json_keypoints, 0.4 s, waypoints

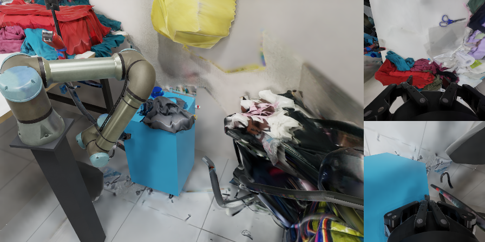R 396 -382 -403, 51 3 -86, -4 100 1, 0. L 374 323 426, 48 -2 -88, 3 100 -1, 87. Camera -635 -864 652, 75 11 -65, 13 -99 -1
{"right": {"points": [334.9, -385.8, -300.2, 396.8, -392.5, -403.2, 396.1, -372.5, -403.0]}, "left": {"points": [316.4, 325.8, 530.6, 375.8, 376.8, 425.0, 372.8, 269.6, 426.0]}}

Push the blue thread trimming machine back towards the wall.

{"right": {"points": [307.7, -417.7, -323.8, 372.0, -425.0, -425.3, 371.3, -405.0, -425.2]}, "left": {"points": [316.4, 325.8, 530.6, 375.8, 376.9, 425.0, 372.8, 269.6, 426.0]}}
